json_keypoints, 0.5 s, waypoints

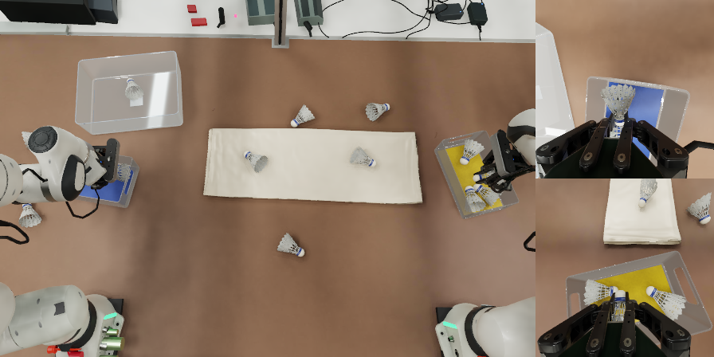R 437 -615 71, -2 35 -93, 100 5 0, 23. L 441 540 53, 13 0 -99, -99 0 -13, 23. Camera 11 14 1241, 33 2 -94, 2 -100 -1
{"right": {"points": [439.4, -658.0, 183.6, 415.4, -616.5, 71.5, 458.6, -614.3, 71.4]}, "left": {"points": [424.7, 540.4, 172.3, 419.2, 540.4, 50.5, 462.0, 540.5, 56.2]}}

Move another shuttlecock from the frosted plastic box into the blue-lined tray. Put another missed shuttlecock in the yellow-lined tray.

{"right": {"points": [444.4, -660.2, 162.6, 432.2, -618.3, 50.3, 452.2, -617.2, 50.3]}, "left": {"points": [427.3, 537.6, 148.0, 434.7, 538.1, 27.8, 454.5, 538.5, 30.7]}}
